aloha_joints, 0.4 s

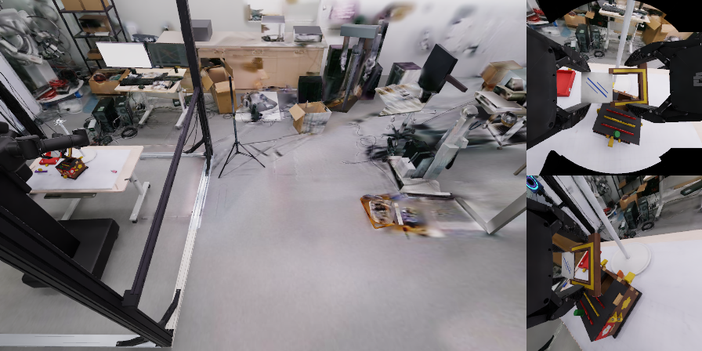R joints -70 -48 96 -128 157 -49 -7, 416 -10 202, 42 50 -76, -85 -8 -52, 98. L joints -76 49 -99 -136 47 70 15, 407 93 205, 52 -25 -82, -85 -5 -52, 77. Camera -1253 -1711 1713, 67 -1 -74, -2 -100 0
[-1.328, 0.854, -1.732, -2.367, 0.814, 1.214, 0.254, 0.71, -1.216, -0.829, 1.677, -2.235, 2.738, -0.854, -0.115, 0.90]

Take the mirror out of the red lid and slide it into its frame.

[-1.324, 0.844, -1.722, -2.361, 0.822, 1.219, 0.260, 0.33, -1.216, -0.828, 1.676, -2.235, 2.736, -0.856, -0.117, 0.53]
